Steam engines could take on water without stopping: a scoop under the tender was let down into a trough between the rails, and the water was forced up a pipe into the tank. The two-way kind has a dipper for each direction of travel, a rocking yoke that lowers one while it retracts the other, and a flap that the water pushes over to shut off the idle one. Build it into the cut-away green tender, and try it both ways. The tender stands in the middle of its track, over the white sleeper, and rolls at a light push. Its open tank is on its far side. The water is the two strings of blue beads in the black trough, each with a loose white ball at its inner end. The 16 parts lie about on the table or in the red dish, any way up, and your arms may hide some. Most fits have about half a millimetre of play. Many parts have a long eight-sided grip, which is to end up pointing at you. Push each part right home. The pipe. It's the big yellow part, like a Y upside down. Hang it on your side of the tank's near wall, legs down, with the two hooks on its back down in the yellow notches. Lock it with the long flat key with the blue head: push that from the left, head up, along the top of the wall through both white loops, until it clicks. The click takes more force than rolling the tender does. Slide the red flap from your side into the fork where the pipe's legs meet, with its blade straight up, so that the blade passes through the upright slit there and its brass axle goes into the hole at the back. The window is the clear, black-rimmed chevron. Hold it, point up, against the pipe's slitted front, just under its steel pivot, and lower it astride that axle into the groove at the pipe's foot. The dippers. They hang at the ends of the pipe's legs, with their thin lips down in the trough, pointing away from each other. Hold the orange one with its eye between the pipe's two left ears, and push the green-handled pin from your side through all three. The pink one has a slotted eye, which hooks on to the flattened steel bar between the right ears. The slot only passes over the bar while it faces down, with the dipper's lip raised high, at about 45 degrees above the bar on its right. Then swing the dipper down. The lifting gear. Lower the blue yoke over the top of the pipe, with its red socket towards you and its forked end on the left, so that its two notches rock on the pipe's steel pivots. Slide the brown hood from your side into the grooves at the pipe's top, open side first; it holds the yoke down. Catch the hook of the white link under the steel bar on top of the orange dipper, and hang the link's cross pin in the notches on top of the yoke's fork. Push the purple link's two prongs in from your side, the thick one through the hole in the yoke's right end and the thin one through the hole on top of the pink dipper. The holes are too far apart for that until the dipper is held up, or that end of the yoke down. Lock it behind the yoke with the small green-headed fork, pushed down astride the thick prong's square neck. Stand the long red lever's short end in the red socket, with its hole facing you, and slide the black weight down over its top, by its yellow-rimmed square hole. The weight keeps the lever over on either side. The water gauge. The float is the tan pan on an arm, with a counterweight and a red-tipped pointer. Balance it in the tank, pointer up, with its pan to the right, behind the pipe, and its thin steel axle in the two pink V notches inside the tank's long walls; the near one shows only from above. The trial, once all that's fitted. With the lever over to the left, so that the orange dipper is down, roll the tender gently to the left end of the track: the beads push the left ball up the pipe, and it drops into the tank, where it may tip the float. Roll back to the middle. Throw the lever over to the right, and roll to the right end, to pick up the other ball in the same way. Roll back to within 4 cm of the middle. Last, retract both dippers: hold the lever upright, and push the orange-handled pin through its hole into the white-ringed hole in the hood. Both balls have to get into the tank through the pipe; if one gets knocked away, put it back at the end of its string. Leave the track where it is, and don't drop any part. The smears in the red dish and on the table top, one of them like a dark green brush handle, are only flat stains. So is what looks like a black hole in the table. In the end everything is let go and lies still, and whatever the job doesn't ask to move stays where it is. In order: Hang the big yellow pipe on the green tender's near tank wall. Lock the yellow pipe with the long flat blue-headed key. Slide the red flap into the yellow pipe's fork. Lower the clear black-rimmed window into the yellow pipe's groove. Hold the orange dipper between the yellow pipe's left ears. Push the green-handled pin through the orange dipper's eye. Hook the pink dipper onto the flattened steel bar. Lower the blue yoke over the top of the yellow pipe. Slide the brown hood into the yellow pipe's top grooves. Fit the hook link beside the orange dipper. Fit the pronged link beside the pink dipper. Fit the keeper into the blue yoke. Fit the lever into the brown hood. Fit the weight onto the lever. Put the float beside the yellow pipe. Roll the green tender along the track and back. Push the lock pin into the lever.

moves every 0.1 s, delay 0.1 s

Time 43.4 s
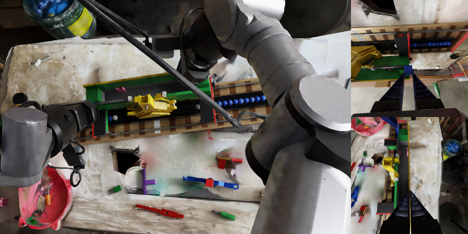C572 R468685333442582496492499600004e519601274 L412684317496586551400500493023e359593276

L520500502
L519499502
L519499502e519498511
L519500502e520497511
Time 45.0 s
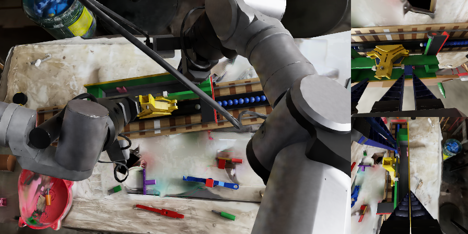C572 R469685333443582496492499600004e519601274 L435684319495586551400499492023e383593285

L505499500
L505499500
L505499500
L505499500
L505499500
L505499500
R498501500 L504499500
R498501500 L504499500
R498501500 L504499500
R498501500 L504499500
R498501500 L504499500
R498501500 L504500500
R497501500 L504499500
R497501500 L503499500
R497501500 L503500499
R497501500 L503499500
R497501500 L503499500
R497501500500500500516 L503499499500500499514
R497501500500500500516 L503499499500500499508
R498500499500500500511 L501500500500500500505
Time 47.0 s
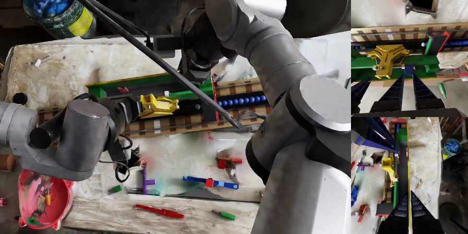C572 R469685333443582496492499600013e519601274 L437684319497586551400501493028e383593285

L497501500
L497501500
L496501500
L496501500
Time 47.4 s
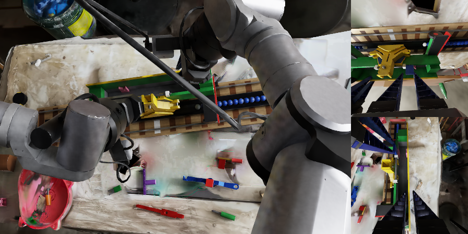C572 R469685333443582497492499600019e520601274 L438684319497586551400501493031e383593285

R507488499500498500500 L497489494
R515476499502496499500 L497478489
R519472496508485497500 L493470500
R517472490513474495500 L486468512e495463510
R516480487515469494508 L484472521e496461509
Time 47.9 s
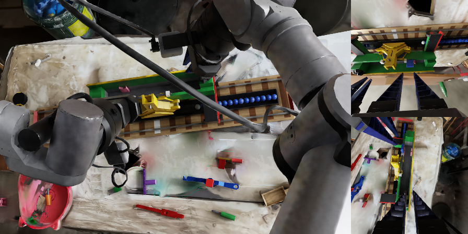C572 R475676332447585495477492597019e528597272 L438675316498587550400501494031e382588287

R515488485515467494508 L484478524501499503500
R515494483514467493505e521483496 L484486520501498502500
R515495483514467493500e521481497 L487488519
R514497482513466494500 L488494511e498485501
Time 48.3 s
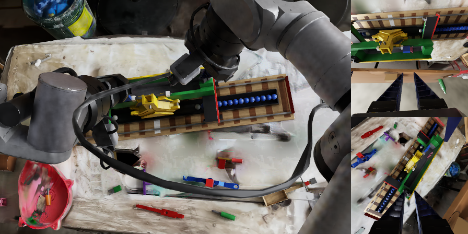C572 R482672325460591491433477571027e538592270 L435666324498586551400501494031e380577289

R512499481512465495500 L491498505e502487502
R513502480511465495500 L491500502
R513503479510465494500 L493501500
R512505477509465495500e512487495 L494501500
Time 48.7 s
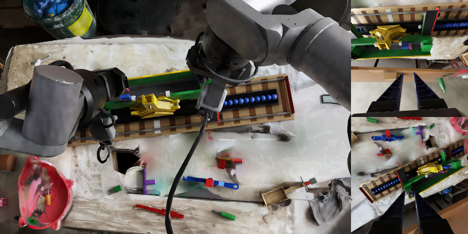C572 R488672317473596491406476523027e544588267 L435665326498586552400501494031e380573289

R511506476508465495500e512486495 L493501501
R511507476508465495500 L493501501
R508508476507464497500 L493501500
R508511473506464497500 L493501501
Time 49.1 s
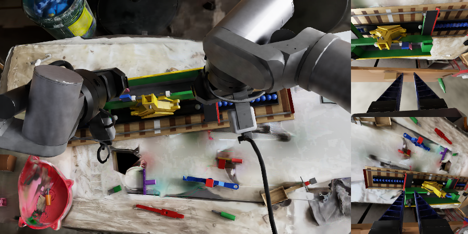C572 R493674307486599492407484468027e549584264 L435665326498586551400501494031e380573289

R508513472506464497500 L493501501
R507515470505464497500 L493501501
R507516470504464497500 L493501501e501495501
R504520469503465498500 L493501501e501495501
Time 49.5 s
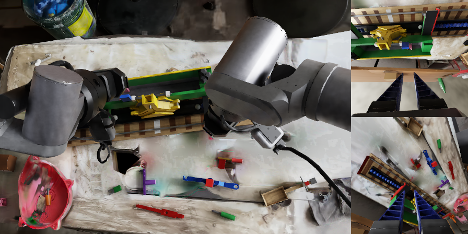C572 R496680296495600496437493423027e552584260 L434665326498586551400501493031e380573289

R504524470503467499500 L496500501
R503529474502474499500 L497501500
R502532480501481499500 L497501500
R499528488500489500500 L497501500
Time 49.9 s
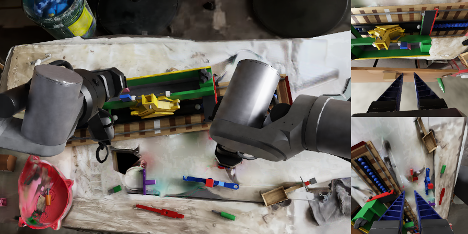C572 R498691285498600499476498403027e553587258 L434665326497586551400501493031e381572290

R501524495500497500500 L497501500
R501513500 L498500500
R500504499 L498500500
L498500500
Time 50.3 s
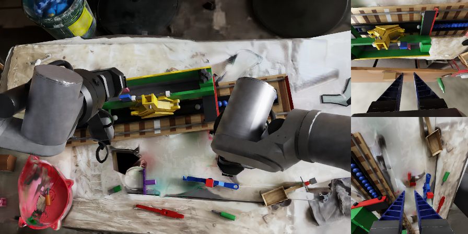C572 R498699283498600499482499402027e552591257 L433665326497586551400501493031e381572290

L498500500
L498500500
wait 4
R503510499503500496505
R506520498506501492505
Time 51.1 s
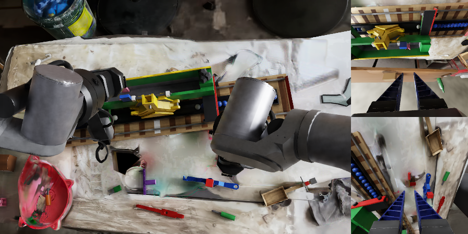C572 R498699283499600500482500402028e551592257 L433665326496586551400500493031e381572290

R505524492504501493500
R505523494502500494500
R504519497501500496500
R503516498
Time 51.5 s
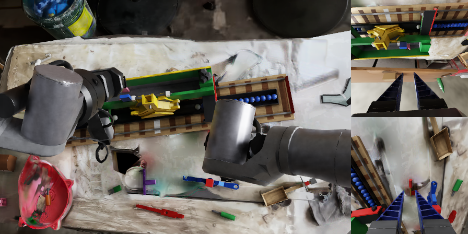C572 R500708282509599506482508402032e547598257 L433665326496586551400500493031e381572290

R503511499
R502507498
R500504499500500500469
R500502498500500500468
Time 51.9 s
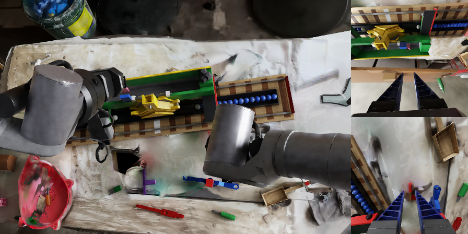C572 R501712282510599506481508402024e546601257 L433665326496586551400500493031e381572290

R500501499500500500483
R501501498499500500492
R500501498499500500492
R500501498500500500492
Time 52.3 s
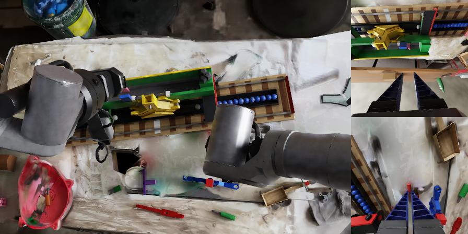C572 R501712283510599506482508402009e546600257 L433665326496586551400500493031e381572290

R500489498
R500477498
R500472502
R499472502
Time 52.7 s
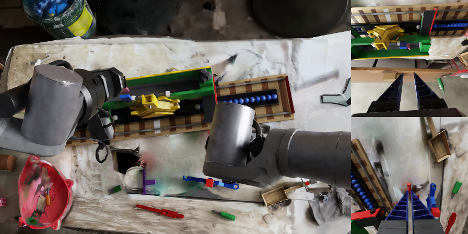C572 R501706282510599506482508402009e548598257 L433665326496586551400500493031e381572290

R499484501
R499495501
hold
hold
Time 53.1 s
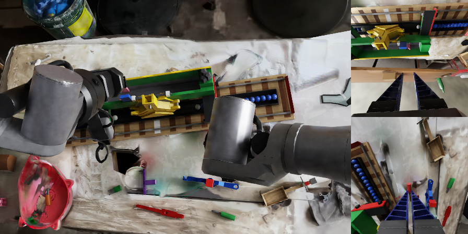C572 R501701282510599506482508402009e550594258 L433665326496586551400500493031e380571289

R490488504496506505492 L489492507500501501500
R481476509493511510492 L479484513500501503500
R475465521493515514492 L471473519500501503500
R472461521491517516492 L470468520
R470458523491518516492 L470464520
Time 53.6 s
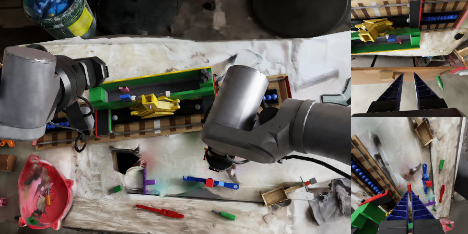C572 R492691285493600494465492407009e551590259 L423658332494586550400496494031e373565288

R469458523490519516492 L473464516
R469459523490519516492 L478467513501499499500
R470459522491518516492 L482470511501499498500
R470459521490518517492 L488475507501500497500e480491487
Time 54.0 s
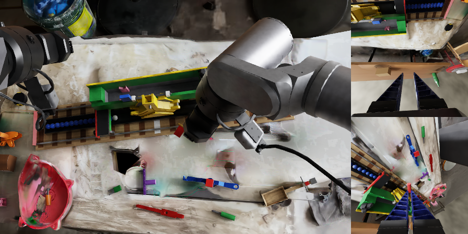C572 R478673293466593484446467423009e552586260 L412645338493586550400496493031e362555283

R470459521490519517492 L490478506501499497500e483494488
R470460521489519516492 L496489502
R469459519489519517492 L500496502
R470461519490518516492 L502498501
